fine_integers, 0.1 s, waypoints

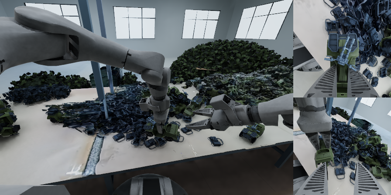R 238 -204 235, 64 51 -58, 75 -57 33, 86. L 259 -57 152, 24 -13 -96, 90 -33 27, 29. Base. Camera -241 26 605, 89 0 -46, 0 -100 0
23837,-20399,23521,-23034,-13864,-13777,8605,25935,-5729,15236,23732,16487,1745,2949,0,0,0

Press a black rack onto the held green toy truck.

27080,-24134,22371,-24663,-10461,-15522,8727,25680,-3682,15911,23690,16346,1719,0,-64,-34,6
